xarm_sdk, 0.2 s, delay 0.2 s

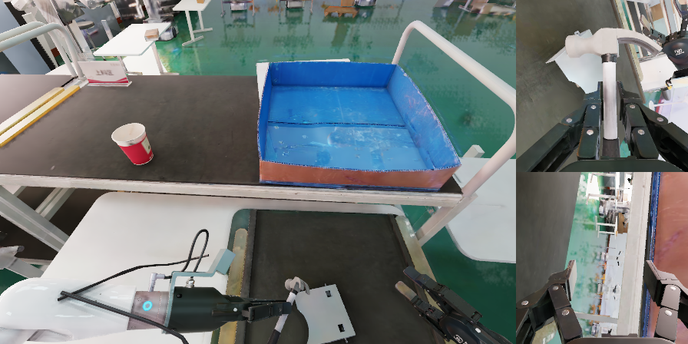R 409 -328 167, 85 51 -15, 9 12 99, 69. L 363 -59 148, 9 -90 -43, -37 -44 82, 13. Camera 242 -20 696, 69 2 -72, -1 -100 -3
right.set_servo_cartesian([408.7, -327.7, 166.7, 98.4, 3.3, 121.4])
right.set_gripper_position(616)
left.set_servo_cartesian([363.2, -58.8, 148.0, 117.8, -21.8, -5.0])
left.set_gripper_position(119)

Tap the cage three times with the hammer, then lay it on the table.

right.set_servo_cartesian([408.6, -328.0, 166.6, 98.4, 3.4, 121.4])
right.set_gripper_position(628)
left.set_servo_cartesian([383.1, -17.3, 137.9, 128.7, -27.5, -12.6])
left.set_gripper_position(0)
